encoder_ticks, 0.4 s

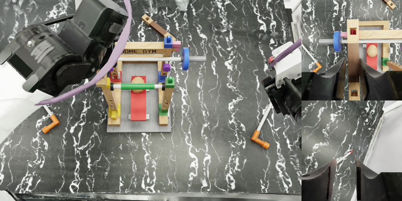R joints -5 60 55 -30 -10 -39, 322 -330 237, 82 9 -56, 39 -80 45, 32. L joints -40 101 113 -65 -29 -34, 358 85 293, 72 4 -70, 6 -100 1, 20. Camera 61 -27 803, 34 0 -94, 4 -100 2
1990,2734,2673,1710,1937,1599,32,1591,3199,3332,1312,1717,1656,20

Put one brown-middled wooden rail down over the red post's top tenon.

1990,2734,2673,1710,1937,1599,32,1588,3193,3285,1346,1717,1660,7
